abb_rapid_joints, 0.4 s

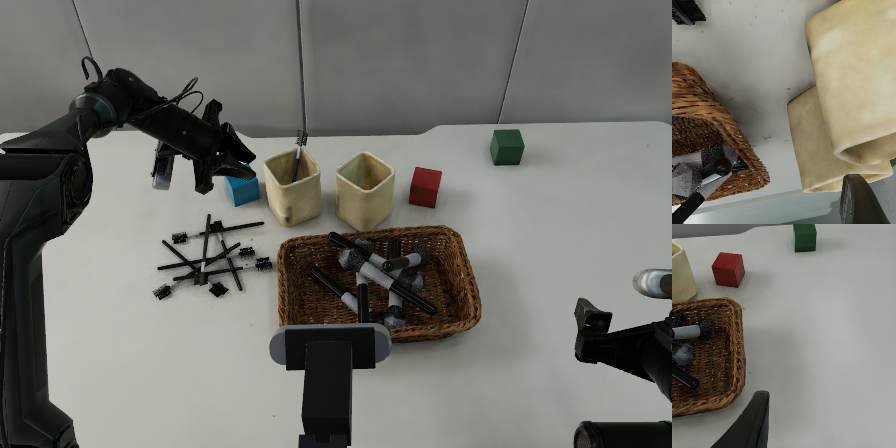R joints 0 -1 -30 -2 64 3, 108 -320 288, 86 -4 -51, -8 -100 -5, 101. L joints -4 131 -107 -49 65 -70, 489 125 152, 12 -70 -71, 98 -2 18, 26. Camera -240 -1 834, 66 -2 -75, -3 -100 0
T_ROB_R: MoveAbsJ [-0.2,-1.0,-29.7,-2.2,63.5,3.1], vmax, fine, tool0;
T_ROB_R: g_MoveTo 100.9;
T_ROB_L: MoveAbsJ [-3.6,131.4,-106.5,-48.5,65.0,-69.9], vmax, fine, tool0;
T_ROB_L: g_MoveTo 26.2;

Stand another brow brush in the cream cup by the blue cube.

T_ROB_L: MoveAbsJ [-5.1,130.3,-106.7,-36.4,68.3,-57.9], vmax, fine, tool0;
T_ROB_L: g_MoveTo 25.1;
